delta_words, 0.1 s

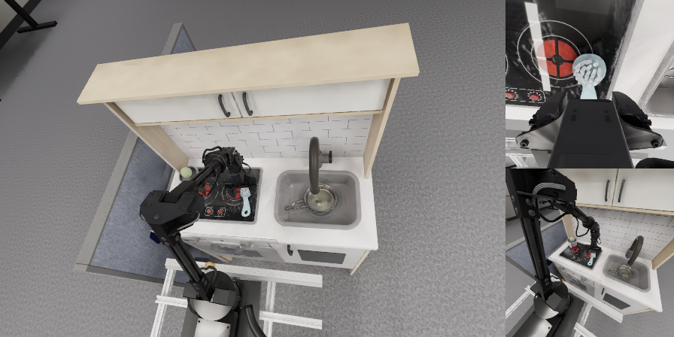R -199 695 313, 0 96 -29, 100 0 -1, 50. Camera 746, -21 85 48, 97 24 0

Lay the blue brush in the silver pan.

R left 1 down 16 near 6 tipnear 1 close 1
